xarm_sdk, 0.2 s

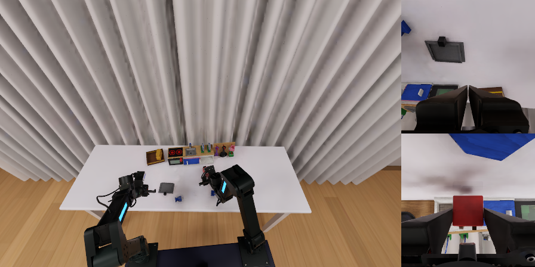R 416 -85 39, 82 24 -52, -26 96 3, 42. L 299 274 136, 54 -19 -82, 16 98 -12, 0. Camera -112 -5 1016, 68 -4 -73, -6 -100 0
right.set_servo_cartesian([416.2, -85.0, 38.7, 176.8, 58.5, -167.5])
right.set_gripper_position(426)
left.set_servo_cartesian([298.5, 274.2, 136.2, -171.4, 34.0, 175.5])
left.set_gripper_position(0)

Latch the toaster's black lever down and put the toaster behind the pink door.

right.set_servo_cartesian([433.7, -91.1, 43.3, 176.6, 60.2, -172.2])
right.set_gripper_position(291)
left.set_servo_cartesian([292.9, 284.3, 147.8, -170.0, 37.6, 175.8])
